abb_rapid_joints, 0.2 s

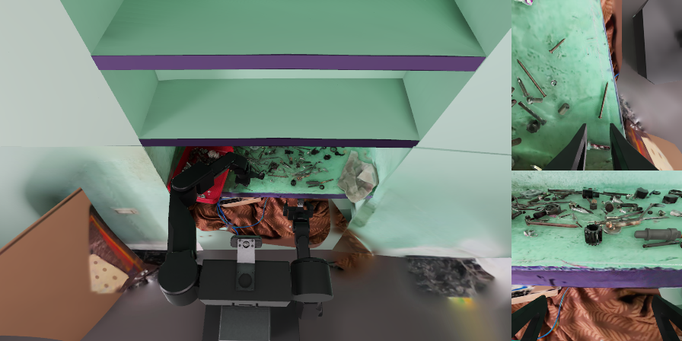R joints 4 6 0 -106 -6 -1 32, 444 -230 12, 94 1 -34, 1 -100 0, 99. L joints 78 -11 -94 50 63 -58 -58, 534 27 46, -1 -13 -99, -98 19 -2, 22. Camera -166 -35 1258, 54 1 -84, 1 -100 0
T_ROB_R: MoveAbsJ [3.9,5.6,-0.1,-105.8,-5.9,-0.7,31.8], vmax, fine, tool0;
T_ROB_R: g_MoveTo 98.9;
T_ROB_L: MoveAbsJ [78.2,-10.8,-93.9,49.6,63.1,-58.0,-57.6], vmax, fine, tool0;
T_ROB_L: g_MoveTo 21.8;

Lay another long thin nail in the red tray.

T_ROB_R: g_MoveTo 99.5;
T_ROB_L: MoveAbsJ [77.1,-9.6,-94.3,48.4,60.9,-59.0,-56.0], vmax, fine, tool0;
T_ROB_L: g_MoveTo 22.7;
